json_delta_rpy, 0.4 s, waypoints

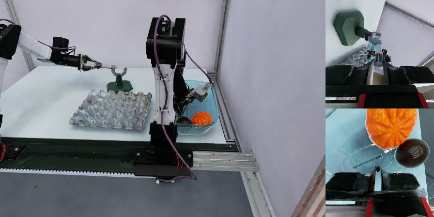R 232 -369 32, -19 -37 -91, -89 46 0, 12. L 467 46 144, 28 -93 -26, 34 -15 93, 24. Camera -552 -333 565, 84 5 -55, 5 -100 0

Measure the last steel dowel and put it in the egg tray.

{"right": {"position": {"x": 48.6, "y": 52.6, "z": 94.2}, "rotation": {"roll": 2.2, "pitch": -8.0, "yaw": 8.4}, "grip": 0.00}, "left": {"position": {"x": 0.2, "y": 0.0, "z": 0.0}, "rotation": {"roll": 0.0, "pitch": -0.1, "yaw": 0.0}, "grip": 0.00}}
